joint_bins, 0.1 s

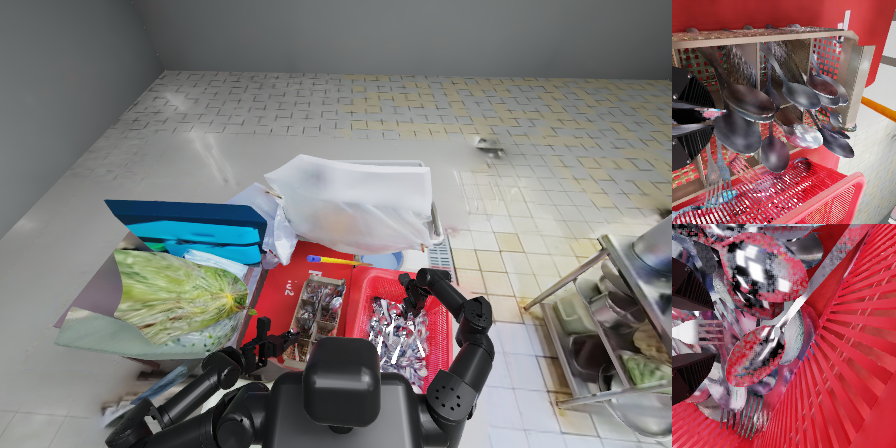R joints -68 -42 83 -64 -108 76 -28, 422 -317 76, -11 -3 -99, 26 -97 1, 35. L joints 50 67 12 -134 73 21 2, 304 196 175, 52 -59 -62, -43 -80 41, 14. Camera -42 -4 1337, 63 3 -77, 1 -100 -2

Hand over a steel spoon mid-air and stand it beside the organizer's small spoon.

128 129 128 129 129 128 129 97 128 128 128 128 128 128 128 107
